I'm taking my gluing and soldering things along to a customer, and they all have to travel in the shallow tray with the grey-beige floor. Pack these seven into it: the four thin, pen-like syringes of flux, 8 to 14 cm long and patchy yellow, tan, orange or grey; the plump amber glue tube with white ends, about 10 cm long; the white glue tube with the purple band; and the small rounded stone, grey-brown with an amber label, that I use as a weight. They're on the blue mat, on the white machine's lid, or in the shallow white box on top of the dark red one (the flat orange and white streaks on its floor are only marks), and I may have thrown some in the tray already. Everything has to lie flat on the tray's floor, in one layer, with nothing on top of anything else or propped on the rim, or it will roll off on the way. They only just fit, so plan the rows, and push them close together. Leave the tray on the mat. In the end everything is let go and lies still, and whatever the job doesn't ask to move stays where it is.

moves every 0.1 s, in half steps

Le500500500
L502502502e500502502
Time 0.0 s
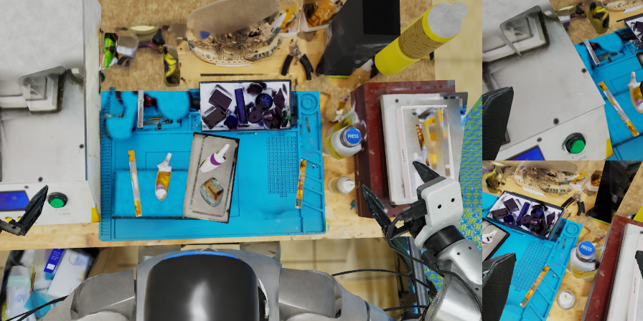C583 R573660256467558574592503539083e583657193 L436665257532558575593496464082e428659188

L502506504500502498500e500506502
L506510506500504494500e500510504
L505514508501504492500e500514506
L505516510501504492500e497518508
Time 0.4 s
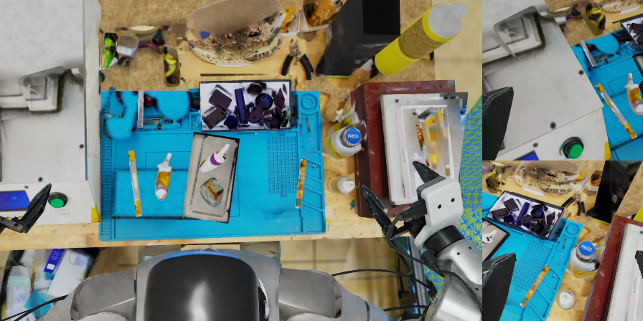C583 R573660256467558574592503539083e583657193 L437667258535557574592493462082e427660189

L507518513501504492500e497520510
L511520515501506490500e497522512
L515524517501508488500e499524514
L519528519501510488500e499526518
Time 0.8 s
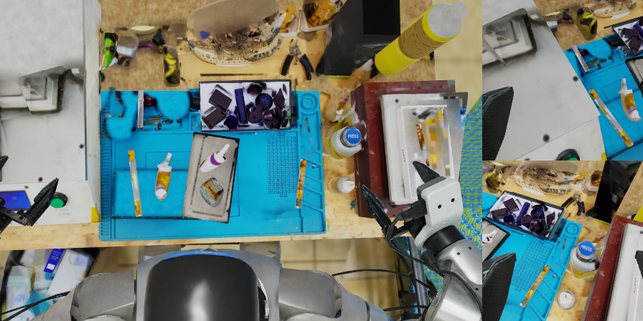C583 R573660256467558574592503539083e583657193 L439670261542553574590488458082e427664191

L524530522501512488500e499528520
L530530524501514486500e498530524
L538530527499518486500e498530528
L542532529501520486500e500530532
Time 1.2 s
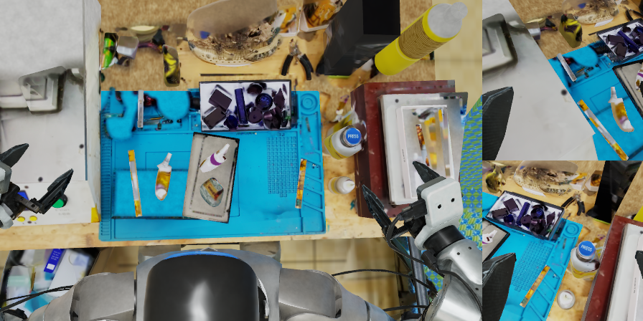C583 R573660256467558574592503539083e583657193 L445674265552548571585481450082e427670196

L548530530501522488500e500530534
L556530528501524488500e501532538
L566526529501528490500e503530542
L572528527503530490500e505530544
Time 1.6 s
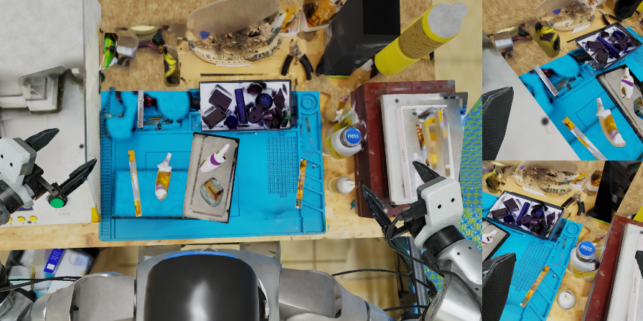C583 R573660256467558574592503539083e583657193 L453678270564542565577476440082e427675202

L580524526503534490500e507526547
L587522522503536492500e508526551
L593518519504538494500e508522555
L597516513506540496500e510520557
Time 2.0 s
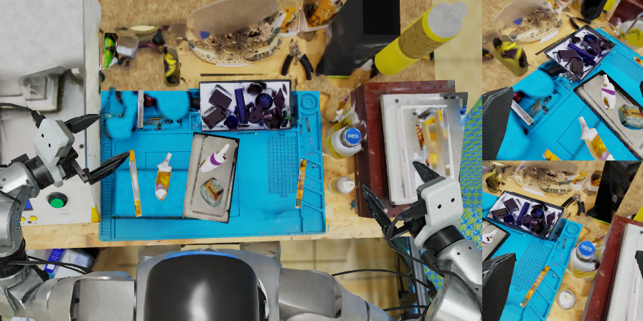C583 R573660256467558574592503539083e583657193 L469681275579536549559474424082e429680212

L602514507506542498500e512514559
L602510501508544503500e514510563
L605510493510546505500e516506563
L605510486512548507500e517504563
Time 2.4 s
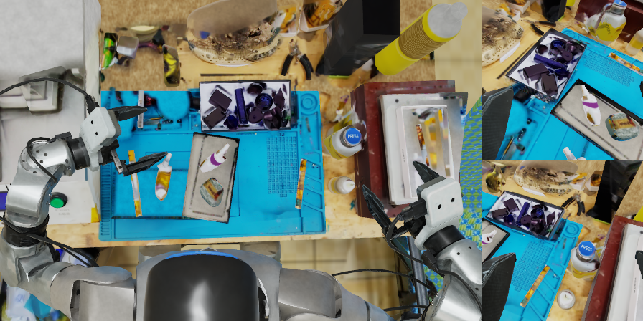C583 R573660256467558574592503539083e583657193 L487682275589534530538479410082e431682223

L604512475511550509500e519498564
L598512469513550511500e521494564
L593514463513550513500e522488562
L589516458515550515500e524484562
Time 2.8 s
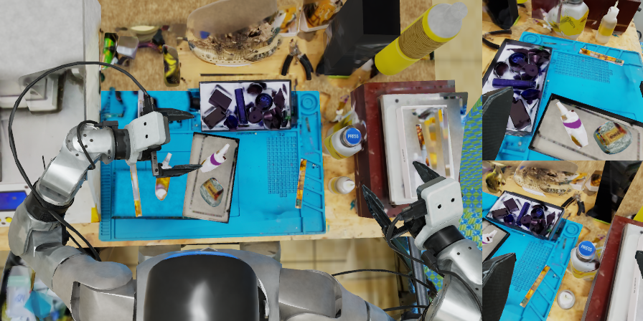C583 R573660256467558574592503539083e583657193 L503684270592538506511488401082e435681234

L580520454517550519500e524480560
L572522449519548521500e526476558
L560526448519548521500e526474554
L552530446518548523500e526470550
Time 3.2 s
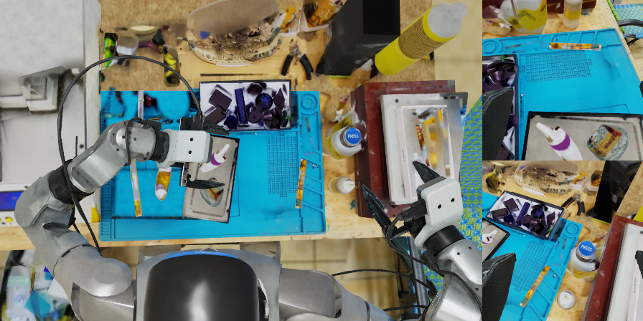C583 R573660256467558574592503539083e583657193 L515689262586550485484498401082e439677244

L542532449520546524500e527466548
L530538452520544526500e525464544
L519542453520542528500e525464540
L511542459520540528500e525464536
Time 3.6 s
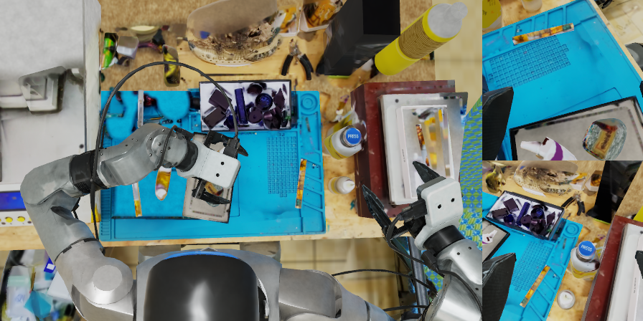C583 R573660256467558574592503539083e583657193 L519696254571565472459504409082e444671251

L501540464520538528500e524462532
L492540469520536528500e522460528
L486540475520534528500e522460526
L481536483520530526500e521462522
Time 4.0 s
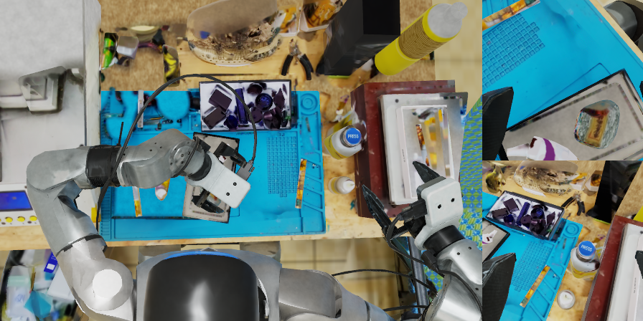C583 R573660256467558574592503539083e583657193 L517704249552578467441505419082e448665256

L477534486518528525500e519464519
L475530490516526523500e519464515
L474526494517526521500e519466515
L472524498515522521500e515468511
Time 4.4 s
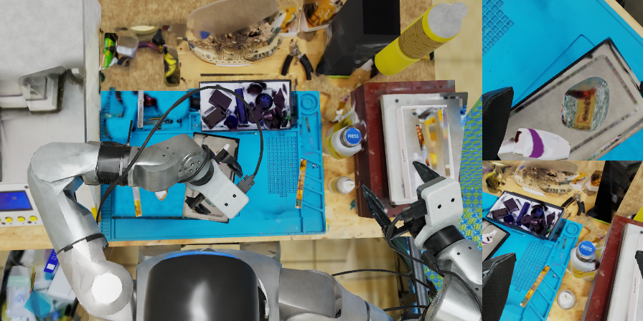C583 R573660256467558574592503539083e583657193 L512710247536588468430502429082e451659259

L474520502515518519500e515470509
L475516506513516517500e513472509
L479512507511514513500e512476507
L484508505509512511500e510480505
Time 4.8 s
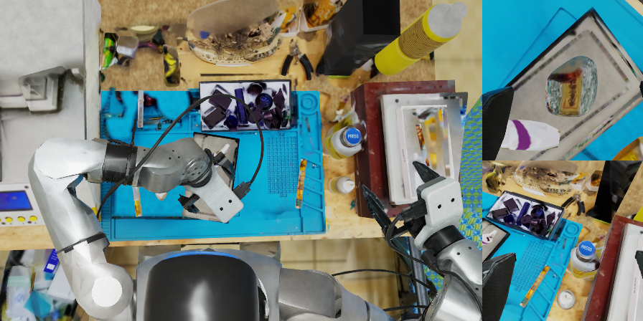C583 R573660256467558574592503539083e583657193 L507713247524592470424498435082e452656260

L489504507509508509500e508484505
L494500506508506505500e506488502
L498496506506504502500e504490502
L502492506
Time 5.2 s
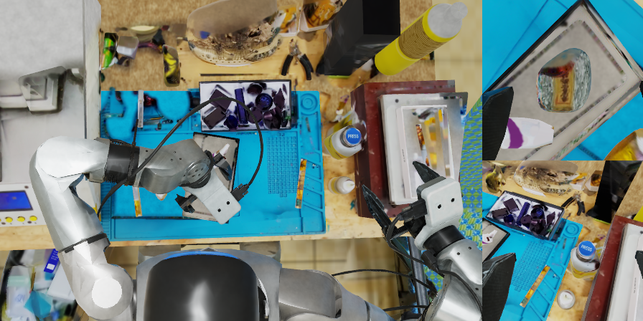C583 R573660256467558574592503539083e583657193 L506715247520593471422497437082e453655260

L504492506
L504492506
L504492506
L504494504
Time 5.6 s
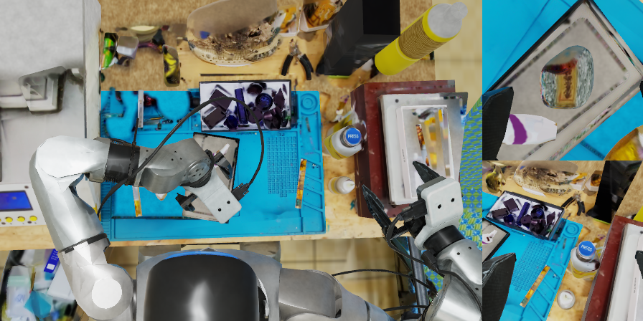C583 R573660256467558574592503539083e583657193 L506714248520594472422498437082e453654261

L502496502
hold
hold
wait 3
L502520502502500498474
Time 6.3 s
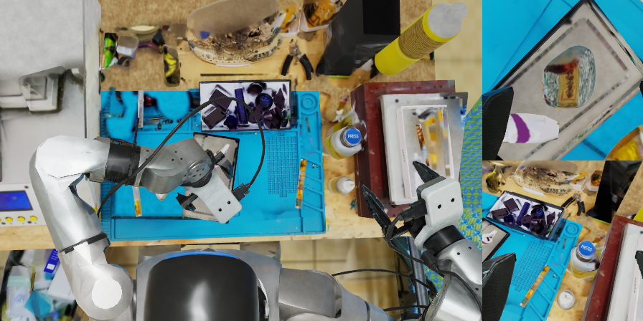C583 R573660256467558574592503539083e583657193 L506714248520594472422499438077e454654261

L504540506504502498474
L502548504502500498486
L498540504
L498528500
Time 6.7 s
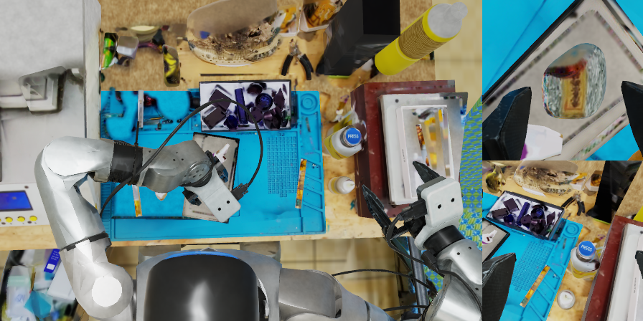C583 R573660256467558574592503539083e583657193 L506720249521594474421500438058e454657261

L498520500
L498512498500500502489
L498508498500500502489
L498506496498500502494
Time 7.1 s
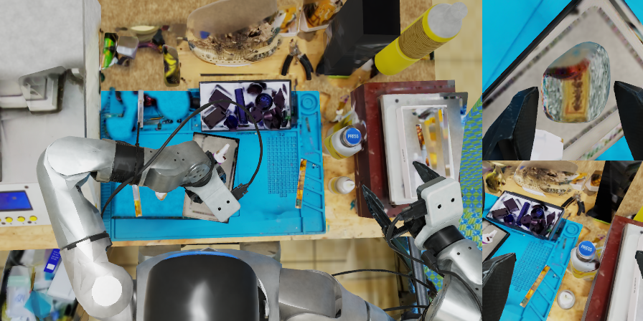C583 R573660256467558574592503539083e583657193 L506722249521594474421500438048e454658261

L498506498
L498504498
L498504496
L498502498500500500480
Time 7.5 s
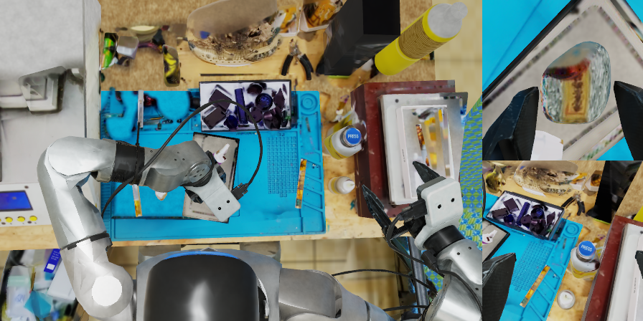C583 R573660256467558574592503539083e583657193 L506722249521594474421500438044e455658261

L498502498500500500480
L500500498500500500487
L500500498500500500487
L498500498500500500487
hold
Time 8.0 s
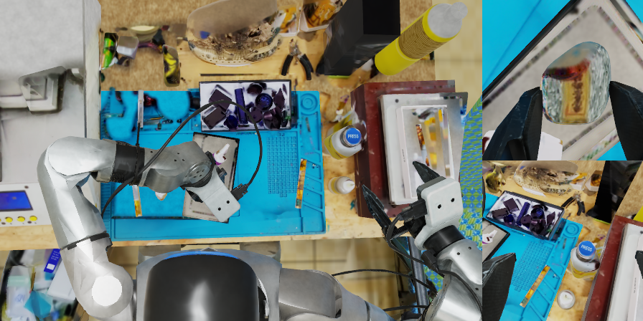C583 R573660256467558574592503539083e583657193 L506722249521594474421500438041e454659261

hold
hold
hold
L500488502
L500474502
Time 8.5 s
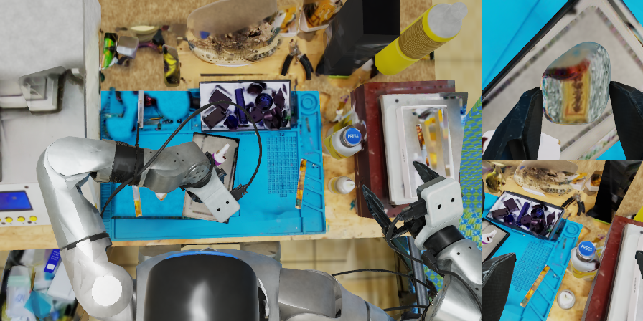C583 R573660256467558574592503539083e583657193 L506722248521594474421500438041e454658261

L504460498500514500490
L509452493500530500490
L513464487500548498490
L513478483498558498490
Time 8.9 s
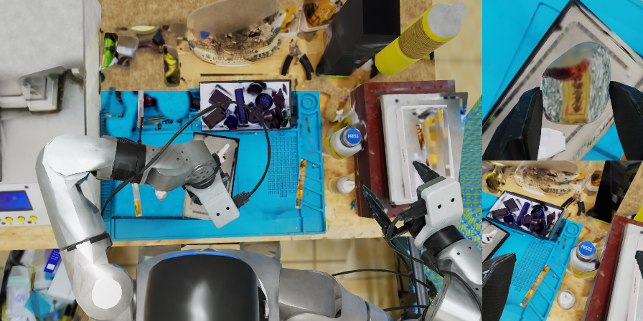C583 R573660256467558574592503539083e583657193 L506715246515594469411499454041e456654262

L513490487500562498490
L511494487502564500490
L511494489502558500490
L509494491502554500490
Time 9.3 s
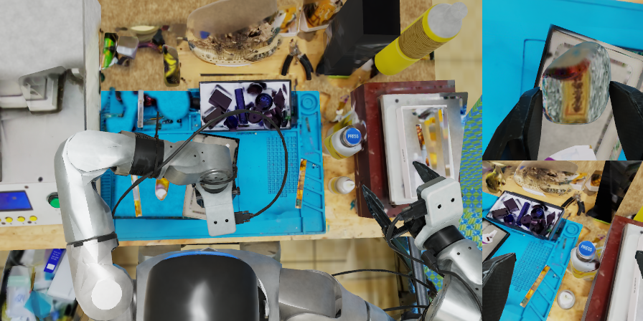C583 R573660256467558574592503539083e583657193 L508715243503594465401499489041e462655263

L506496496502542500490
L506496498502532500490
L504496502502518500490
L504494504502508498490
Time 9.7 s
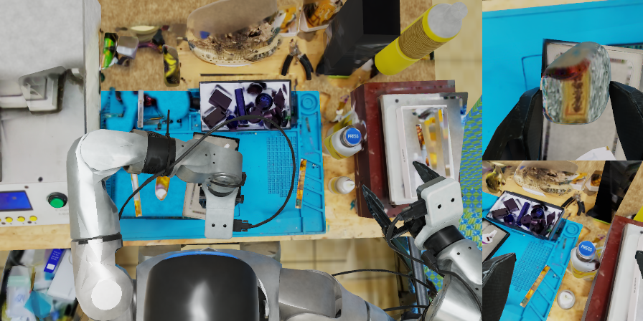C583 R573660256467558574592503539083e583657193 L508715242497593465400499507041e466655263

L502496506
L504496504
L504496504
L504494504
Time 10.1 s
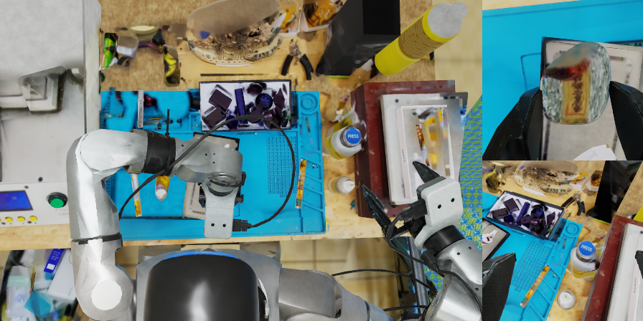C583 R573660256467558574592503539083e583657193 L508715242496594465400499508041e466655263

L502496502
L502496502
hold
hold
hold
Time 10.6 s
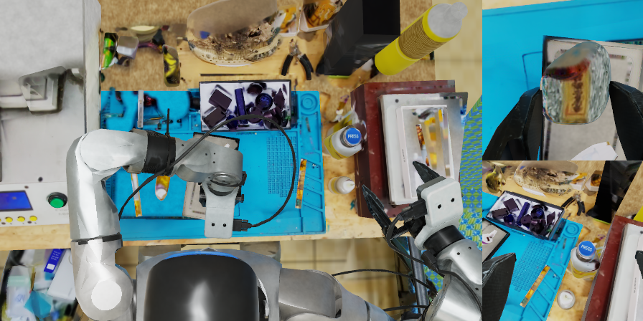C583 R573660256467558574592503539083e583657193 L508714242497594466400499508041e466655263

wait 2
L502512500
L502522500502502500490
L500528500
L498522500
L498518498
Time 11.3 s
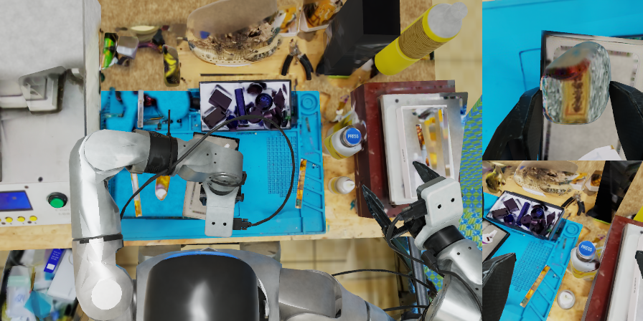C583 R573660256467558574592503539083e583657193 L508717243496594467400499508041e467656263

L500518496
L500522496
L498520496
L498518498
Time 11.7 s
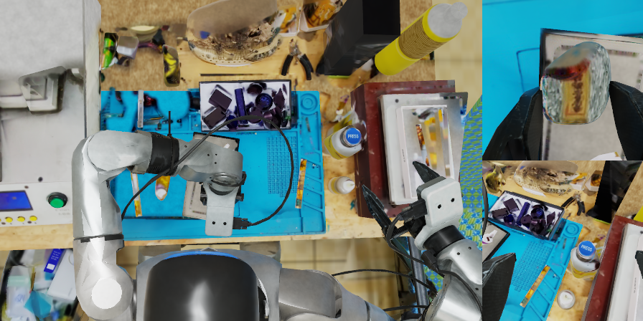C583 R573660256467558574592503539083e583657193 L508720243496594467400499508041e467658263

L498518496
L498514496
L498508496
L498506496
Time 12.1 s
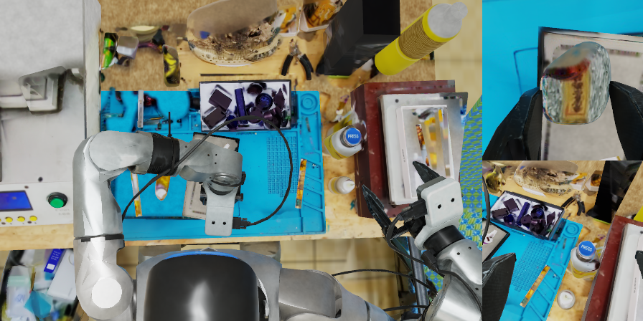C583 R573660256467558574592503539083e583657193 L508721243496594467400499508041e468658263

L498506496
L498506496
L498504494
L498504496
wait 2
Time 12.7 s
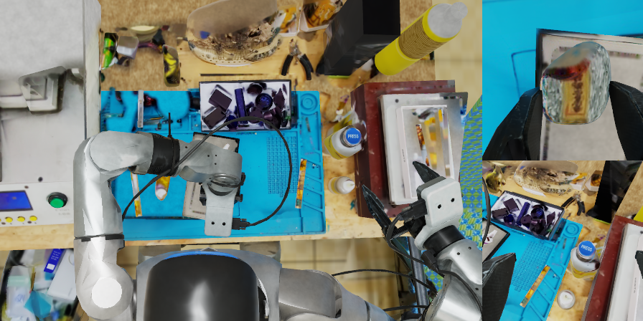C583 R573660256467558574592503539083e583657193 L508722243496594467400499509041e468659263

hold
hold
L500500498500500498514
L502500500500500498512
L500500500500500500509
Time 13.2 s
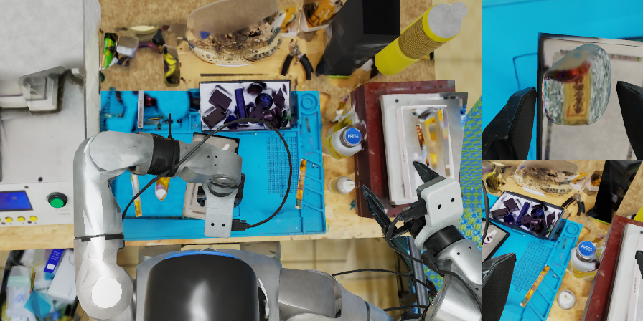C583 R573660256467558574592503539083e583657193 L508722242497594467400500509051e468659263

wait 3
L500486502
L500474500
L499458510504512498500
L499452520508526499500
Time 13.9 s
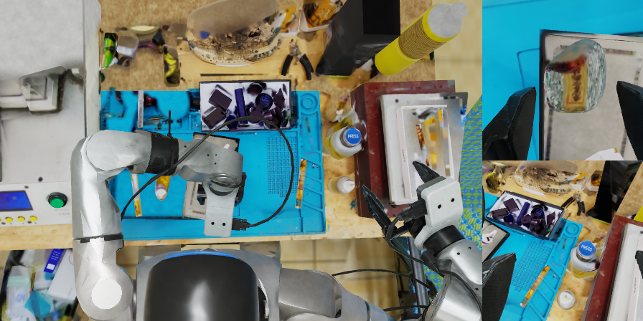C583 R573660256467558574592503539083e583657193 L508717244496595468401500512051e467656263

L497464536514542495500
L497480546518552495500
L496492554523558492495
L496496556525560492495
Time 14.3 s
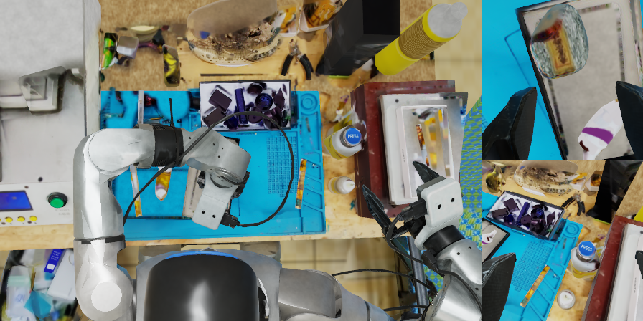C583 R573660256467558574592503539083e583657193 L507714251491598480409500541049e469653264

L496496558523560490494e514480499
L498494556523560488500e512482499
L494496552519556487500
L495498548517552489500
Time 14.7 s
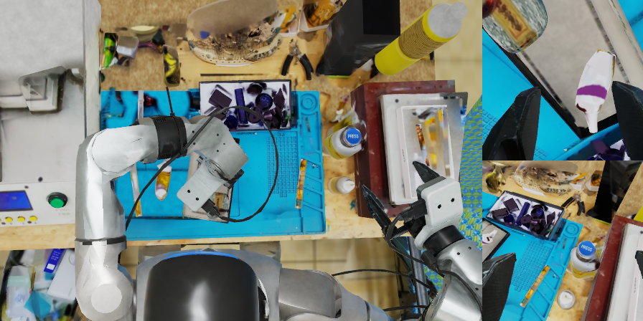C583 R573660256467558574592503539083e583657193 L507714261495600494429500570045e471651264

L497496542513540491500
L496498534511530493500
L499498518504518494500
L499498510502508496500
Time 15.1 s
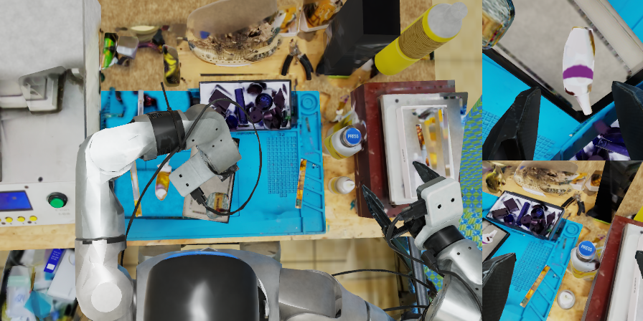C583 R573660256467558574592503539083e583657193 L507714265498600499442500581045e471652264

L498498506
L498498504
hold
hold
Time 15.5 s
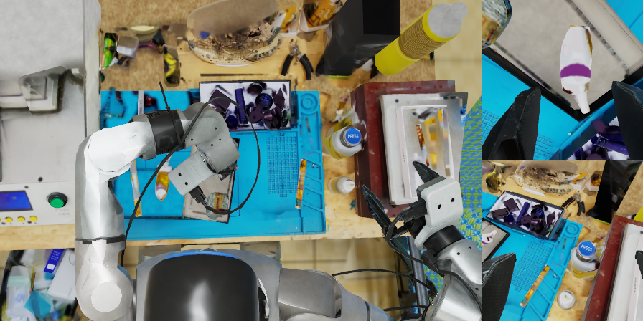C583 R573660256467558574592503539083e583657193 L506714266499600499442500582045e470653264

hold
L498520504502496500500
L498542504502494498500
L500546504
L502536504
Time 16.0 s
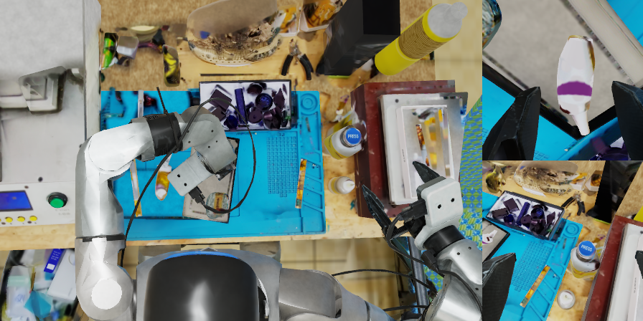C583 R573660256467558574592503539083e583657193 L506720266500600500440500580045e469657263

L504522504
L502516502
L502508500502500500487
L502504498500500500487
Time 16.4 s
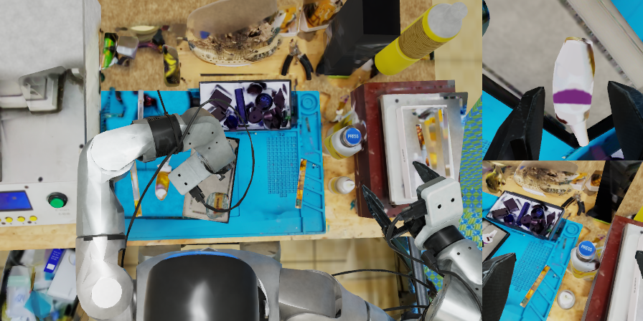C583 R573660256467558574592503539083e583657193 L506722267500600501440500580036e470659263

L502502498500500500492
hold
hold
hold
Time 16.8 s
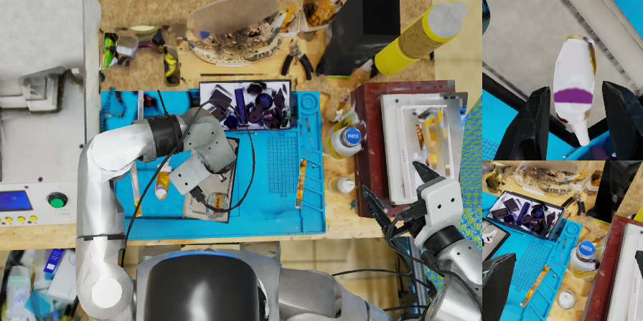C583 R573660256467558574592503539083e583657193 L506722267500600501439500580032e470659263

L502502498500502500486
L502500498500502500486
L500500500500500500492
L500500500500500500493
L500500500500500500493
L500500500500500500493
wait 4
L500486500
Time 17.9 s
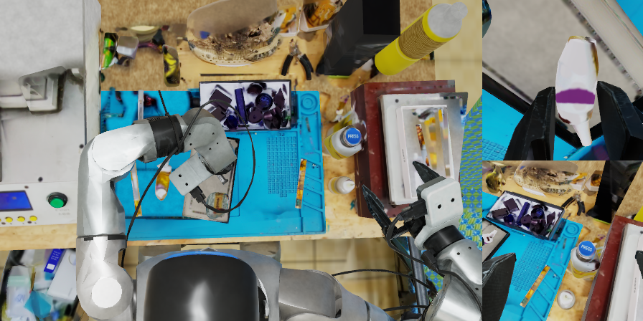C583 R573660256467558574592503539083e583657193 L506722266500600501440500580025e470658263

L500472500
L500460504498516500490
L497456512498532500490
L497468516500540500504
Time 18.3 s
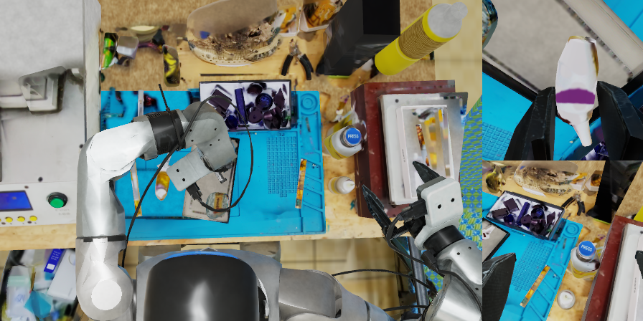C583 R573660256467558574592503539083e583657193 L506717267500600499449501586025e471655264

L497482518502538500500
L497490518502534502490
L497494518502532502490e512490499
L495494520502532502504e510482501
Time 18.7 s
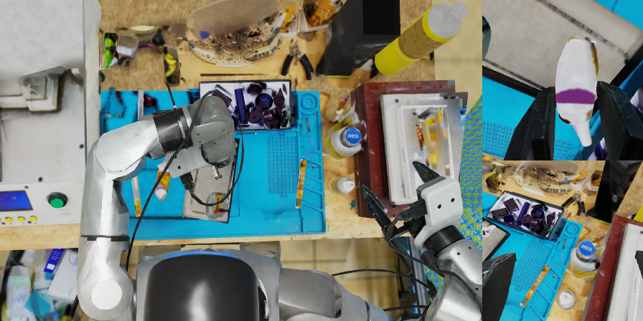C583 R573660256467558574592503539083e583657193 L507715269501600498468502595025e473655263

L492496524506534502500
L492498522504534502490
L498494522506534500490
L496496528506542500504
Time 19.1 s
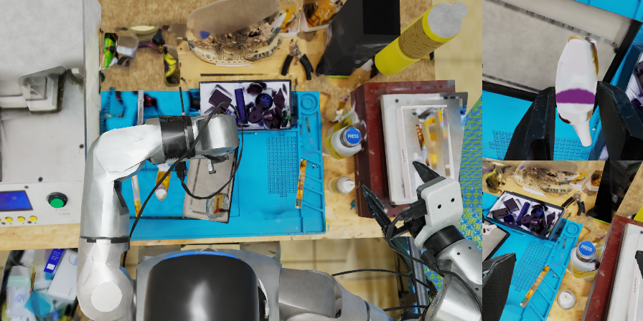C583 R573660256467558574592503539083e583657193 L506715271500600498486502599025e474652263

L492498527506548502500e504440496
L492498526506544502490e506444494
L493502518502536502490
L491506511500518502504
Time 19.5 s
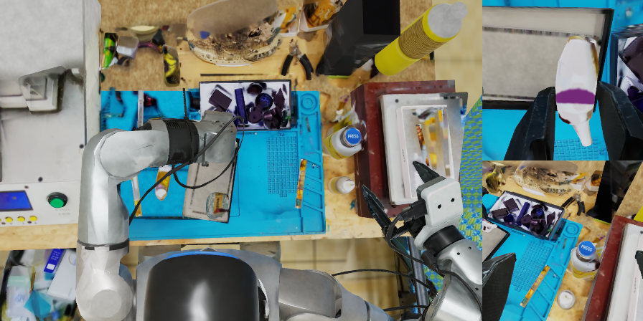C583 R573660256467558574592503539083e583657193 L506715274500600498513502599025e475644263

L495500514502508500500
L495496512504502500490
L497494512
L495494512506500500504
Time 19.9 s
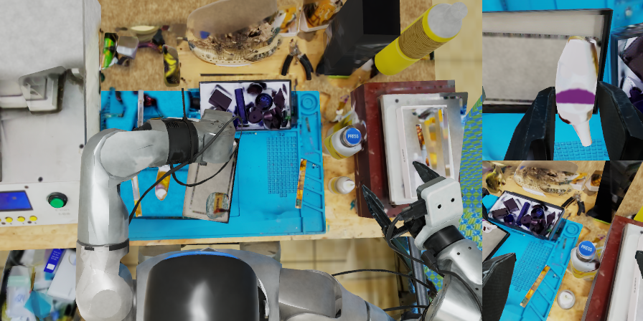C583 R573660256467558574592503539083e583657193 L506715274500600498515502599025e475644263

L497494514
L497496510504498500490
L498498506
L498498504500498500504
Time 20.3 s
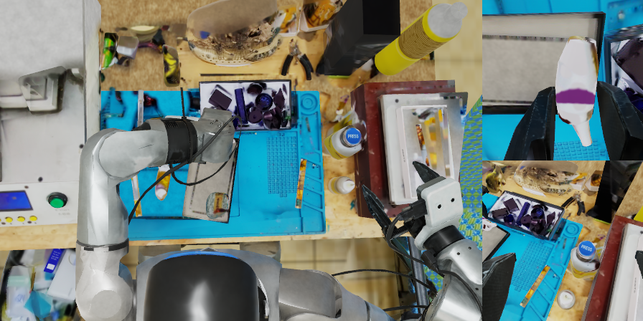C583 R573660256467558574592503539083e583657193 L505715275499600499515501599025e474643263

hold
L500500502500500500490
hold
L500500500500500500504
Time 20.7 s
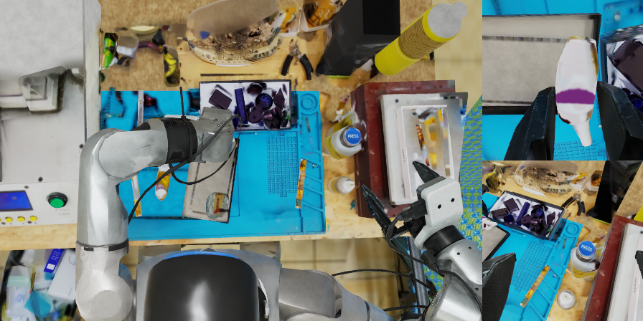C583 R573660256467558574592503539083e583657193 L505715276499600500515500599025e474643263

hold
L502500500500500500490
L500512500
L500522500500498500504
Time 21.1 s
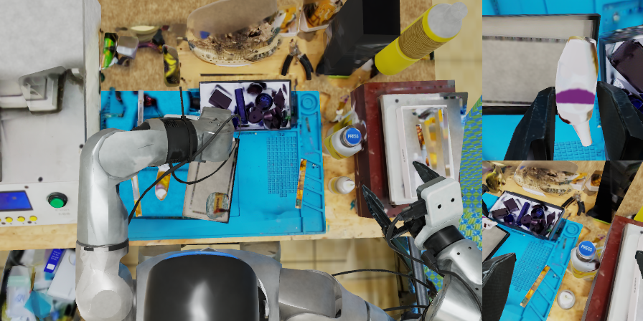C583 R573660256467558574592503539083e583657193 L505715276500600499514501599025e475643263

L500528500
L500520500500500500490e510496499
L500518500e512490497
L498518494498500500504
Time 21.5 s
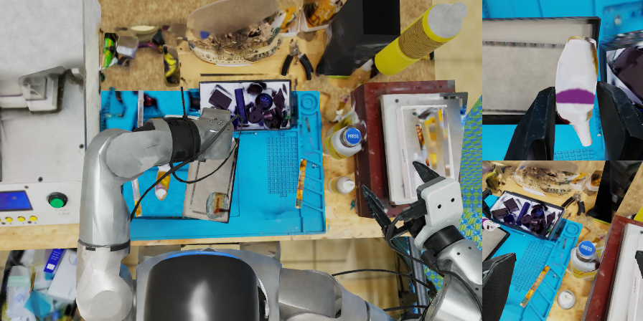C583 R573660256467558574592503539083e583657193 L505719277500600500514500599025e476644263

L498522494
L500518496500498500490
L500518494e516494497
L500518494498500500504e518490495
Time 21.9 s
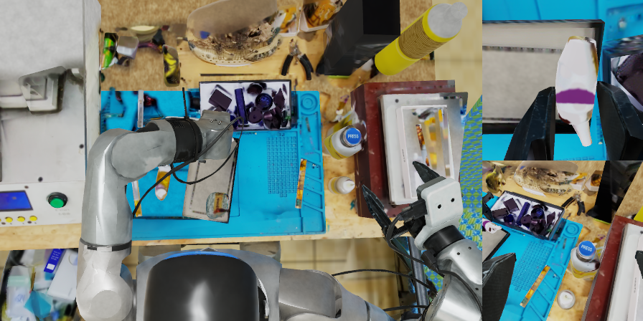C583 R573660256467558574592503539083e583657193 L505721277500600501514499599025e477644263

L498514494
L496510498
L498504498
L498502498500498502490
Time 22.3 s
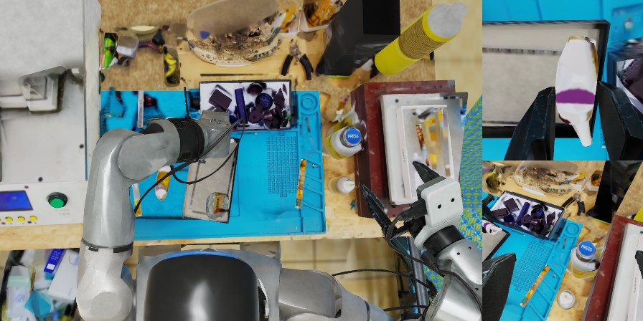C583 R573660256467558574592503539083e583657193 L505722276500600500514500599025e478643262

hold
L498502498500500502504
hold
L500500500500500500490
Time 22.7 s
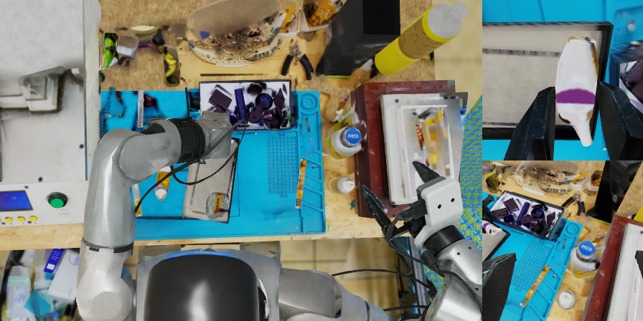C583 R573660256467558574592503539083e583657193 L505722276500600500514500599025e479644262

hold
L500500500500500500504
L500500500500500500514
hold
